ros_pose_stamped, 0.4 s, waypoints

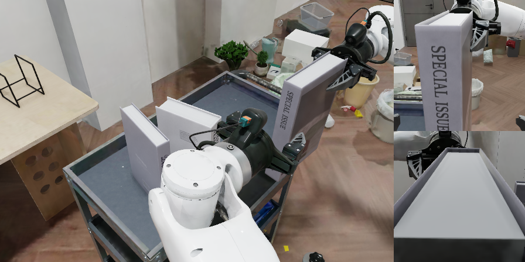R 454 -57 294, 1 99 -17, 100 -2 0, 42. L 433 121 287, 7 -98 -17, -100 -7 -1, 77. Camera 219 536 678, 53 -52 -67, -69 -72 0
right_pose: {position: {x: 0.4538, y: -0.0570, z: 0.2936}, orientation: {x: -0.544, y: -0.535, z: -0.459, w: 0.454}}
right_gripper: {position: 0.0416}
left_pose: {position: {x: 0.4332, y: 0.1215, z: 0.2874}, orientation: {x: 0.560, y: -0.523, z: 0.473, w: 0.436}}
left_gripper: {position: 0.0775}

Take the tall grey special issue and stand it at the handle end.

right_pose: {position: {x: 0.5208, y: -0.1219, z: 0.2991}, orientation: {x: -0.651, y: -0.403, z: -0.546, w: 0.339}}
right_gripper: {position: 0.0000}
left_pose: {position: {x: 0.4532, y: 0.1735, z: 0.2722}, orientation: {x: 0.621, y: -0.447, z: 0.524, w: 0.375}}
left_gripper: {position: 0.0773}
